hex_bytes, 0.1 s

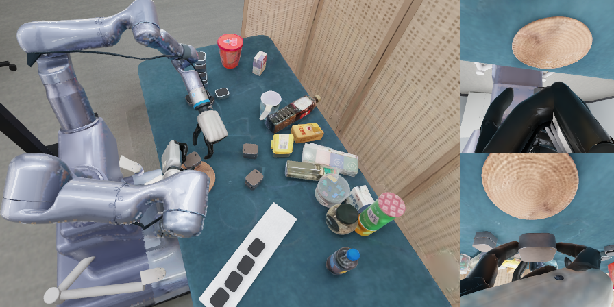R -142 797 465, 48 81 35, -59 0 81, 46, tips 8 92 122, -3 131 144, -13 80 91, -31 83 85, -46 81 73. L -103 797 515, -56 73 -40, 58 0 -81, 62, tips 14 88 125, 30 139 139, 33 73 86, 42 80 64, 58 79 56. Camera 907, 0 85 53, 100 0 0

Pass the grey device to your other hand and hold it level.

7F781E80F800800800C168008008008008008008008008008008008008008008007EB80081F800800800566800800800800800800800800800800800800800800800
